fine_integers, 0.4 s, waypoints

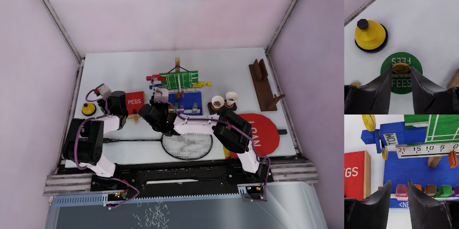R 340 85 128, 96 -2 -29, -3 -100 -6, 23. L 366 361 73, 67 63 -40, 67 -74 -4, 25. Camera -184 38 978, 47 -1 -88, -4 -100 -2
34007,8540,12770,-25021,946,-18581,2318,36579,36134,7298,-21739,-8064,-14077,2497

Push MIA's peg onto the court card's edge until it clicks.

34007,8540,11570,-24989,931,-18575,2242,36354,36152,6910,-21841,-8027,-14094,1252
